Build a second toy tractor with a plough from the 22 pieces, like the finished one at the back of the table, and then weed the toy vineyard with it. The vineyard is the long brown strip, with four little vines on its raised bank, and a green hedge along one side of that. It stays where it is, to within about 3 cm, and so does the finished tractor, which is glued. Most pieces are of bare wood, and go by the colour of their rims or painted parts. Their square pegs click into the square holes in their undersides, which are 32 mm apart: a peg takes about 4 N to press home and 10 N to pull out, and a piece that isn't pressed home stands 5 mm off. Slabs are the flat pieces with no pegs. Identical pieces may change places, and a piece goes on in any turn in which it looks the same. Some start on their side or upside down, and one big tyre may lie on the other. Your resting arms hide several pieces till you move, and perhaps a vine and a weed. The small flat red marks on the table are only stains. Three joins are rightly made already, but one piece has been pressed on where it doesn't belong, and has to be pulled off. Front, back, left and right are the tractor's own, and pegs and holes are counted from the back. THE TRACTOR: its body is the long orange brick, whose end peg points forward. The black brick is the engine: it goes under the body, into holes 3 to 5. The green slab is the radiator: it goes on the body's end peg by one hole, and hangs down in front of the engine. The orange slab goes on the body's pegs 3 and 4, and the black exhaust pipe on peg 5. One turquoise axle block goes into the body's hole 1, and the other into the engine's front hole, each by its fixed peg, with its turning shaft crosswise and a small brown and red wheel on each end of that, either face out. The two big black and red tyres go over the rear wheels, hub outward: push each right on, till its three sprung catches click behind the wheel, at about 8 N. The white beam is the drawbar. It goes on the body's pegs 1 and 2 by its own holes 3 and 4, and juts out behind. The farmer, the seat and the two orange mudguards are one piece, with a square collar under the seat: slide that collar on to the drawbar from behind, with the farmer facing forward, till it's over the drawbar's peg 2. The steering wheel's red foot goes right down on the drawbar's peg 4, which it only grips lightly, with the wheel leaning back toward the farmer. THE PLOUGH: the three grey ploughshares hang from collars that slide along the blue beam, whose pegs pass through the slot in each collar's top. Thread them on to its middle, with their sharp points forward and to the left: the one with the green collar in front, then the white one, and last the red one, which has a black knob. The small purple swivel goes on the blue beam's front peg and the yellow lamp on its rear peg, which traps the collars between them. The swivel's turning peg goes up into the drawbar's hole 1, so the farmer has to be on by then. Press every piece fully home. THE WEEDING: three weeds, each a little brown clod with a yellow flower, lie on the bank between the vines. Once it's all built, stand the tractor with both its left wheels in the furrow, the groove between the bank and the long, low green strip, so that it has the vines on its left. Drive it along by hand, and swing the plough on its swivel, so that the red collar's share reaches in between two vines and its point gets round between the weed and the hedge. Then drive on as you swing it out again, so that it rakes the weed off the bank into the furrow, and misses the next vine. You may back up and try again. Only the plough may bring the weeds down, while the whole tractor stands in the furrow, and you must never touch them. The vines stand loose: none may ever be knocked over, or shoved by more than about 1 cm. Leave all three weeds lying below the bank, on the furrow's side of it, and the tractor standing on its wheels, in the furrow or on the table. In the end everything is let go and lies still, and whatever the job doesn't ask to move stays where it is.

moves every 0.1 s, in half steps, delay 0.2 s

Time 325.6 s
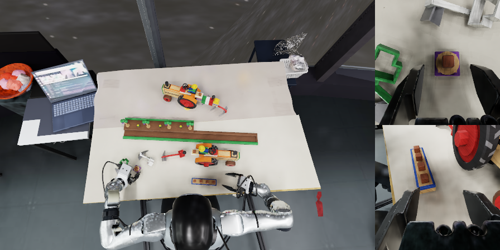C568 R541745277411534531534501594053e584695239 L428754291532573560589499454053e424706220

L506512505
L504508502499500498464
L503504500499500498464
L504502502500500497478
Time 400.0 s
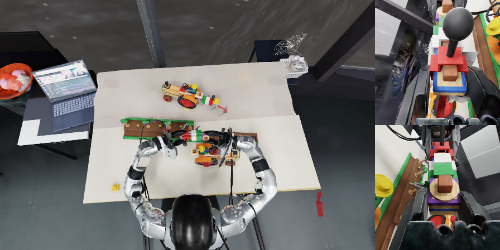C568 R513695316404516524500416555031e574695265 L498696318589522539503584445037e438711264

L516500501
L516498501
L510498500
L506498501
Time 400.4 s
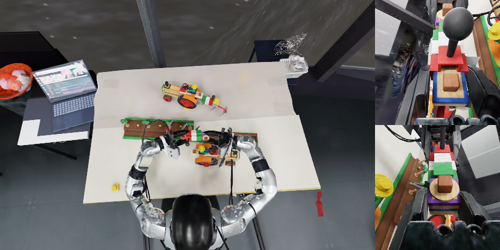C568 R513695316404516524500416555031e574695265 L500696318589522539503584445037e439711264

hold
hold
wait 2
L500498500500500500514
L498498501502500499512
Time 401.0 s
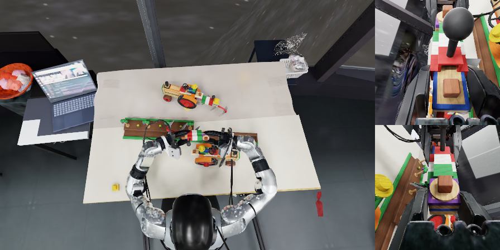C568 R513695316404516524500416555031e574695265 L501696318589522539503584445037e440711265

L503500500501496502509
L507504500500490507500
L512504499499484513500
L514504499499482516500
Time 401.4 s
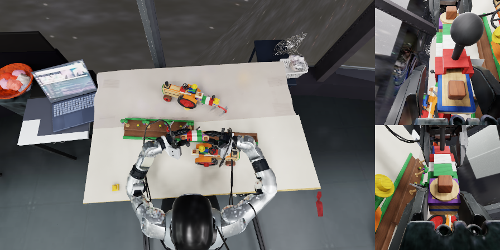C568 R513695316404516524500417555031e574695265 L502695319589522540504584446048e440710265

L510506500498482514500
L508508501498482514500
L508508501499482513500
L504506502499488508475
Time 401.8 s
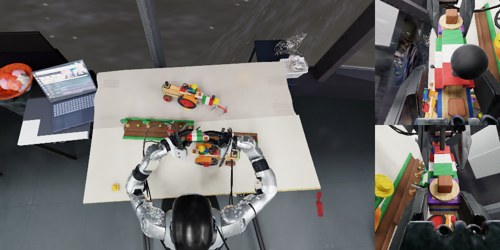C568 R513695316404516524500416555031e574695265 L504695318583528548503584446049e440709267

L500508503498494504475
L498504504498496501486
L497502502500498503487
L497502502500498503487
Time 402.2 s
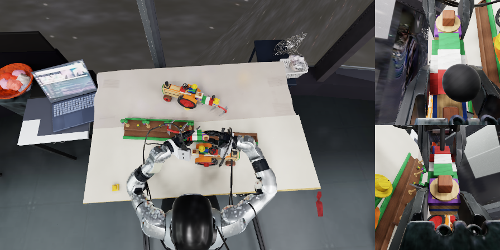C568 R513695317404515525501417555031e574695265 L506696318579532553502584446038e441708268

L497502502501498502487
L500502503
L501502502
hold
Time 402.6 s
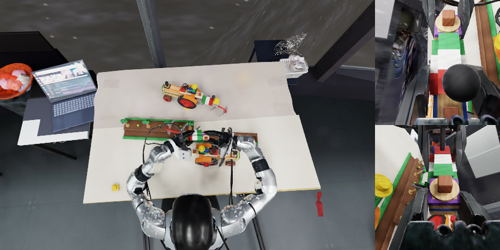C568 R513695317404516525501417555031e574695265 L506696318579532553501584446038e441708268

hold
hold
hold
R499498498498500501517
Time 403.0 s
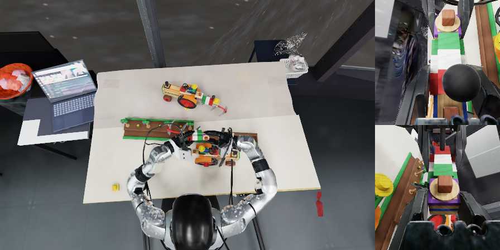C568 R513695316404516524500417555031e574695265 L506696318578533553501584446038e441708268

R500500500500500500517 L500498500
R502502503498502501512
R505502506
R503492490 L502498496
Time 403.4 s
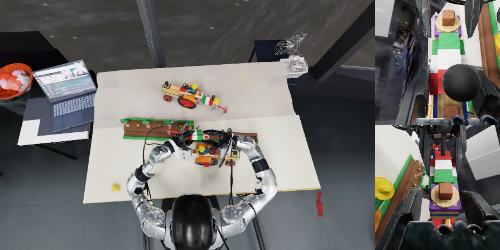C568 R512695315404515523500416554046e574695264 L506696319578532554502584446038e441708268

R503482473 L500498497
R491474447497498500500 L496508501495500496490
R481470437494496502500 L489518505488498494490
R469484436488494504513 L475540513476490488490
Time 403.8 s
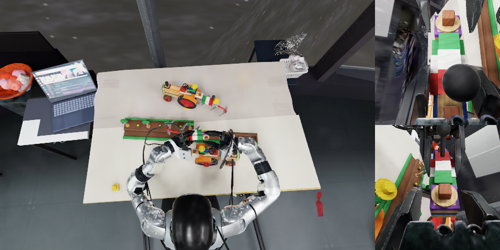C568 R513693313405516525500417555047e576693262 L506696318578533554502584446038e441708268

R460498442484494505513 L463554517467484485490
R458512452480494502507 L457560516463482483490
R459522461478498501500 L453556514463480483490
R458532469477500499500 L451556508464480481490
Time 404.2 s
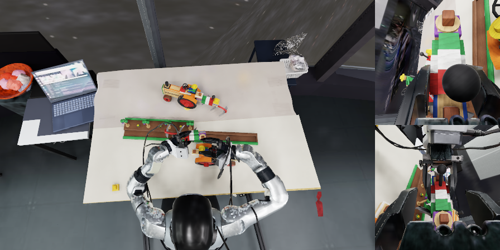C568 R508690303404516521499420560059e580688257 L501703320577535553510576436038e440711265

R457536475479502498500 L449554505464478481490
R457542482480504497500 L448552500464478481490
R457546485482506496500 L446552497464476484490
R456554490485508493500 L444552491464476484490
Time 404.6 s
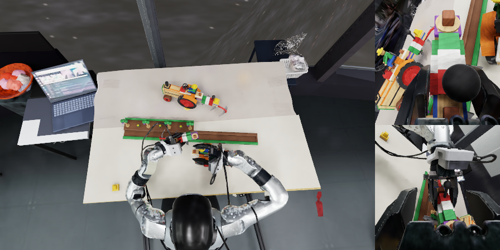C568 R500695297403519518499429570060e579689257 L493713321574539555526558423038e439716260

R455558493485510493500 L443552487465476486490
R458562496487512492500 L446550480465478486490
R459566498489514491500 L446548477463478487490
R461570494489514491500 L449548470463478487490
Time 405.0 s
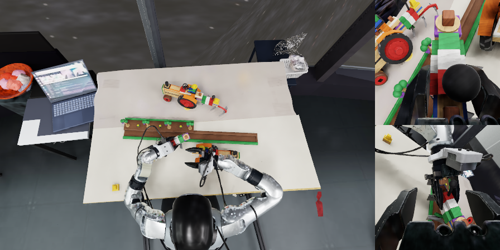C568 R492703296405522520502437578060e577693261 L483723320570545556543537418038e437719254

R465570493491516491500e473548517 L453546470465480489490
R479550495495510494500e481538509 L470532475475488493490
R487544492495510494500 L476526478481490494490
R490540493498510494500 L476526478481490494490
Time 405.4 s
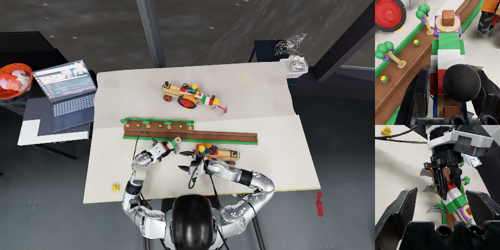C568 R485715294407527526506444582060e573699265 L475731316566551555556517419038e435720248

R487542485496508495500 L476528478481490494490
R489536488498506497500 L483522480484492495490
R493526490498504497500 L487518485486494498490
R496516491 L491518487489498498490
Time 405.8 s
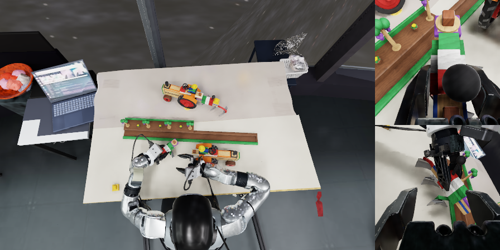C568 R483721294410531530510446584060e570704266 L471734313564554555561507421038e434720246

R497510492 L495520489493500500490
R497508492502500499500 L496522491
R497506492 L496524491494500499490
R497506492500502500500 L499524491
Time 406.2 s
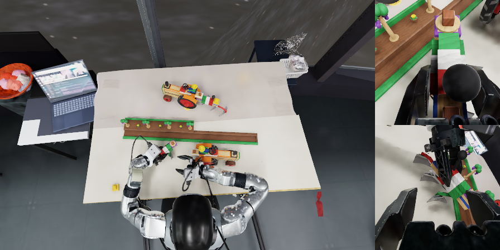C568 R482724293411532531511447584060e569705266 L469737312563556554563503423038e434721245

R496506491 L499524491
R497504492 L499518491
R497502492 L500514493
R498500494 L500510493
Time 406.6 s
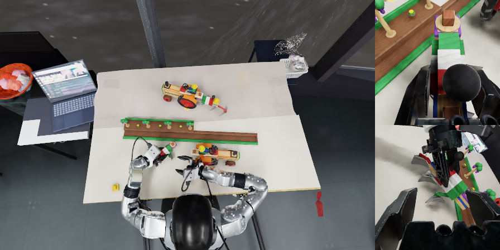C568 R482725293411533533512448584060e569706266 L469739311564556553563501423038e434721244

R498500494 L500510493
R498500494 L500510493
R498500494 L500510493
R498500497 L499506496
L500504497
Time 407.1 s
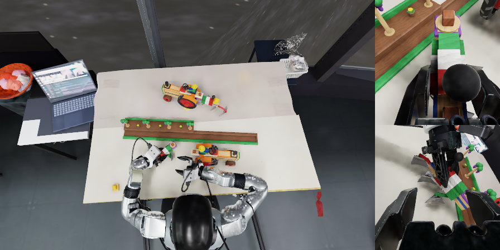C568 R482725292411533533512447584060e569706266 L469740311564556553563500423038e434722243

hold
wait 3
L497504500500498500490
L497506500
L497508502501496502490
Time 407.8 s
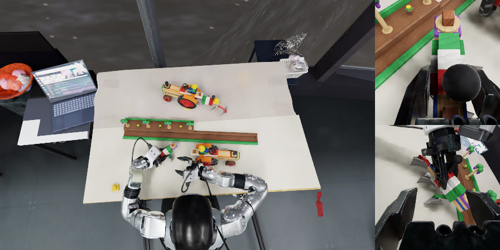C568 R482725292411532532511447584060e569706266 L469741310564557552563500422038e434722243

L497508502
L497510502501496502490
L498510501
L500508503
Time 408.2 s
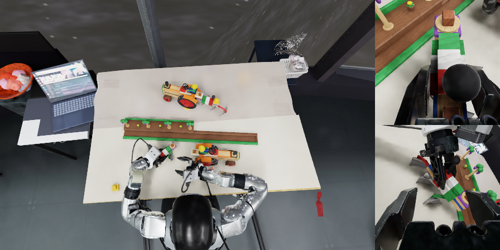C568 R482725292411532532511447584060e569706266 L468742310562557553564501423038e434722242

L498506501
L498506501
L499506498
L499506498
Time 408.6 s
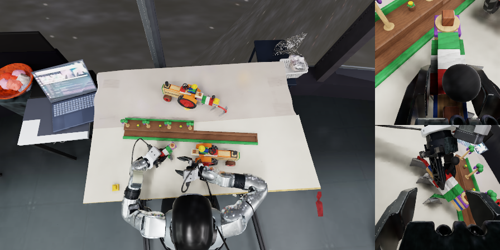C568 R482725292411532532511447584060e569706266 L468742311562557554564502423038e435722242

L499506498
L499506498
L499506498
L499506498
L500502500500498500517
L500500500500500500517
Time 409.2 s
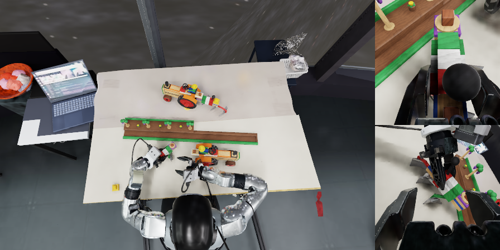C568 R482725292411532532511447584060e569706266 L468743311562557554565502424038e435723242

L502498499502502499512
L503494500
L491482491
L479472481
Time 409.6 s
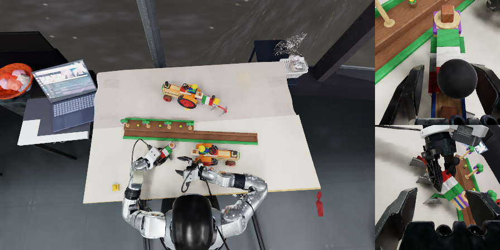C568 R482725292411532532511447584060e569706266 L468744311561557555566502425053e435723241

L461454467
L452440458502502496500
L438430456505500494500
L429424457506498491500
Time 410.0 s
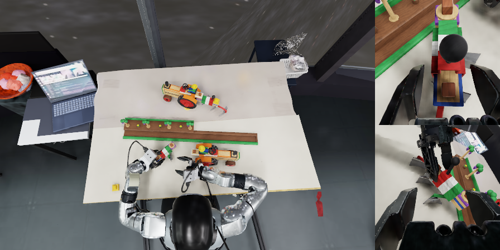C568 R482725292411532532511447584060e569706266 L462741306560558554566502425053e432720237

L432414448509500491500
L438402439511504492500
L466416429510500490500
L489432427508496487500
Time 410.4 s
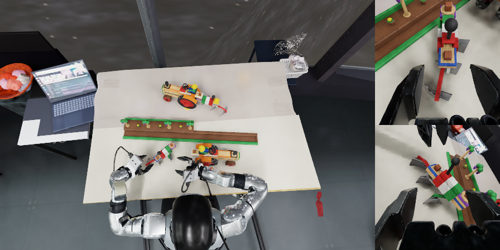C568 R482725292411532532511447584060e569706266 L450730297561556555567499426053e428715229

L504454438505496489500e505486442
L494480455502484489500e512492445
L487500465499472488500
L471510477501462487500
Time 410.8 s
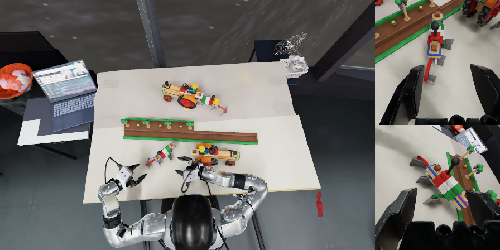C568 R482725292411532532511447584060e569706266 L446721285563551559570496429053e428713218

L460516482501460492500
L447520484504460495500
L438522483503460498500
L429522480506458501500
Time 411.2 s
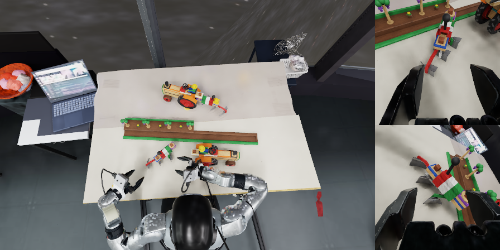C568 R482725292411532532511447584060e569706266 L441723281551546572584490447053e433716210

L423524479506456501500
L422526475507458503500
L422528470506462505500
L441520476505474506500
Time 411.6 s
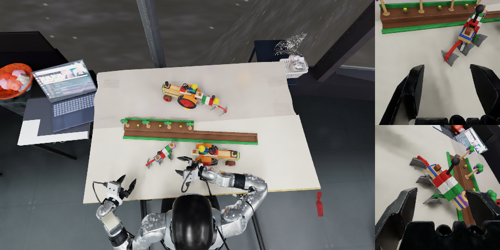C568 R482725292411532532511447584060e569706266 L429728278531543584595489470053e440720205

L446522473505476506500
L442528468505472506500
L444532467504472505500
L447538464505476506500
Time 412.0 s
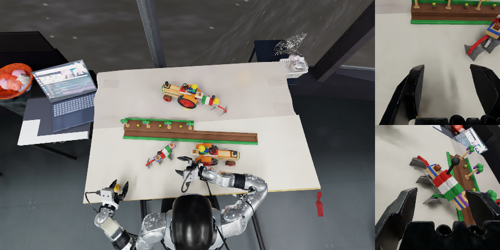C568 R482725292411532532511447584060e569706266 L418733274514541590599492488053e445722203

L454542464505478506500
L460542465503480508500
L470530472503486508500
L479526478502492506500
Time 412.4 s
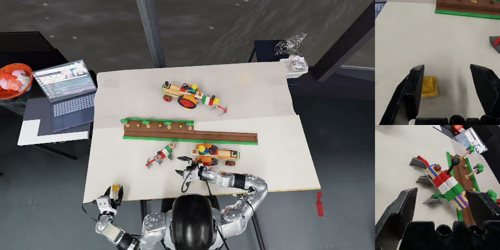C568 R482725292411532532511447584060e569706266 L409741268498539592600493505053e451725203

L487524482501494504500
L492522486
L496518488500498503500
L499516491
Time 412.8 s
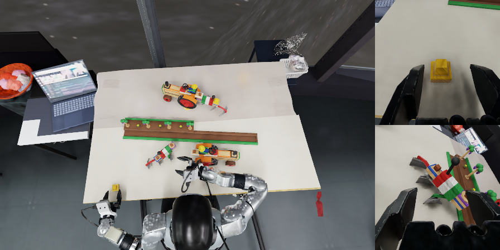C568 R482725292411532532511447584060e569706266 L405747264491538592599496512053e453727204

L500514493501498502500
L500512493
L499512491
L500510493500500503500
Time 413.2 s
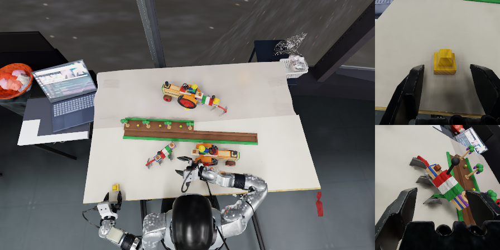C568 R482725292411532532511447584060e569706266 L404750263489538592599496514053e454727204

L502504496
hold
L502496499
L502496499
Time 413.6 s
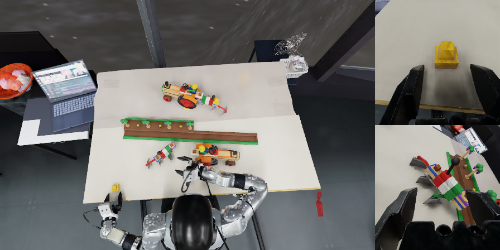C568 R482725292411532532511447584060e569706266 L404752262488539591599497515053e455728205

L502496499
hold
hold
hold
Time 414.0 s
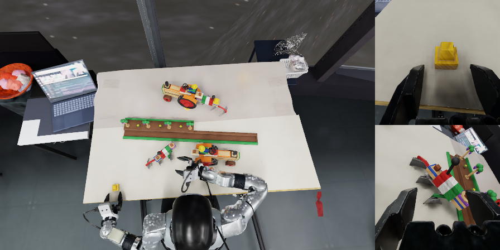C568 R482725292411532532511447584060e569706266 L404752262488539591599497515053e455728205

hold
hold
L498504514
L496510525
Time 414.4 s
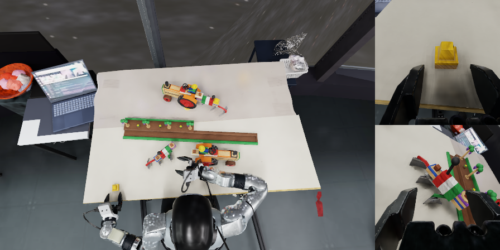C568 R482725292411532532511447584060e569706266 L404752261488538591599497515053e455728205

L497514530
L496518522
L496512515
L497510512
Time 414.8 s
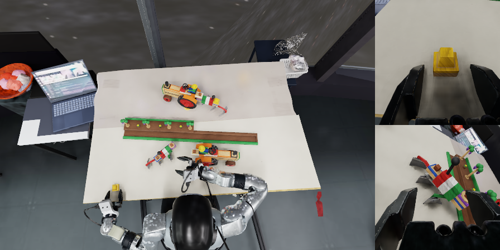C568 R482725292411532532511447584060e569706266 L404753265488538592599497514053e454728206

L498510514
L497510517
L497510517
L497512517
